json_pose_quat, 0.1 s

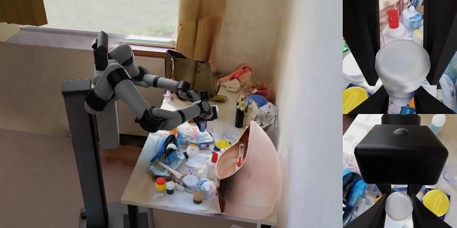R 460 -21 213, 0 70 -71, 100 2 2, 30. L 460 -19 150, 1 -87 -50, -100 -1 0, 29. Camera 97 -1530 1287, 11 82 -56, 99 -13 0
{"right": {"position": [0.460, -0.021, 0.213], "rotation": [0.265, -0.646, -0.663, -0.270], "gripper": 0.030}, "left": {"position": [0.460, -0.019, 0.150], "rotation": [0.352, 0.615, -0.610, 0.354], "gripper": 0.029}}

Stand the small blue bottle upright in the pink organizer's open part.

{"right": {"position": [0.462, -0.021, 0.212], "rotation": [0.263, -0.649, -0.660, -0.271], "gripper": 0.020}, "left": {"position": [0.460, -0.019, 0.149], "rotation": [0.352, 0.615, -0.610, 0.355], "gripper": 0.047}}
